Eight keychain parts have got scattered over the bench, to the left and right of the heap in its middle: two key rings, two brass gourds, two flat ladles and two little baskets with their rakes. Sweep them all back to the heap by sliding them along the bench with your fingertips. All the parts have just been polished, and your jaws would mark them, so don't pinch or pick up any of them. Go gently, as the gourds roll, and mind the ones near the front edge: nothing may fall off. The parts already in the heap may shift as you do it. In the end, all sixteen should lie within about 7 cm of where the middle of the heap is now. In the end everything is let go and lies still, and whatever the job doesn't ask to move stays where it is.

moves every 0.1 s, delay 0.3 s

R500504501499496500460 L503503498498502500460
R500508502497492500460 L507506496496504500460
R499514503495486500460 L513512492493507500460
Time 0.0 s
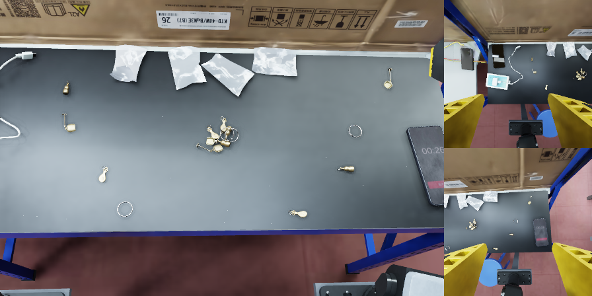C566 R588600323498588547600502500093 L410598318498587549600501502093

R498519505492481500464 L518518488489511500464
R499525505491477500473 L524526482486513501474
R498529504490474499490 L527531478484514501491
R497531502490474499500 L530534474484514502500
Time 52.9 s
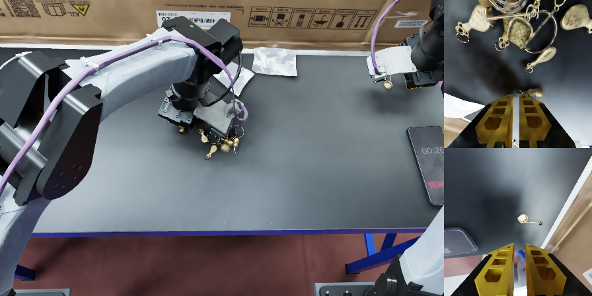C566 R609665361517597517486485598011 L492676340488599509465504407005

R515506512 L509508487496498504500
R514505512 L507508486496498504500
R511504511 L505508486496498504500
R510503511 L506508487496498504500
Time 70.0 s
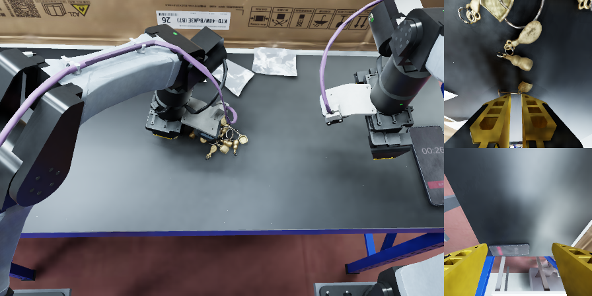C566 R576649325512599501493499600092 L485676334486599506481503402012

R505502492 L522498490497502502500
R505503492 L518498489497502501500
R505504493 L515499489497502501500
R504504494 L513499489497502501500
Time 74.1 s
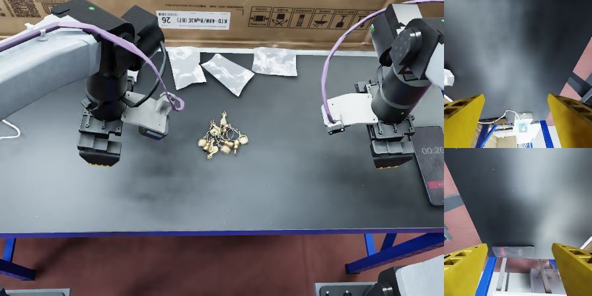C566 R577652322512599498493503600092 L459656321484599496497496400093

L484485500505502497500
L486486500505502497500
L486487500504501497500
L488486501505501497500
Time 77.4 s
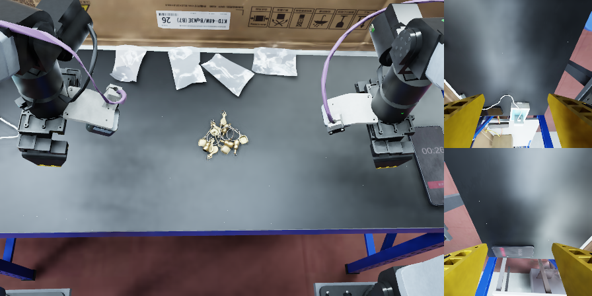C566 R577652322512599498493503600092 L443650319488599500500500400093

hold
hold
hold
hold
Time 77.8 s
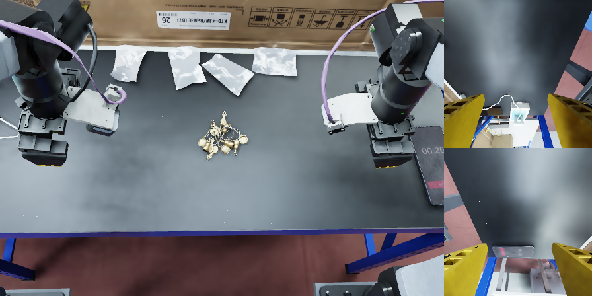C566 R577652322512599498493503600092 L443650319488599500500500400093

done
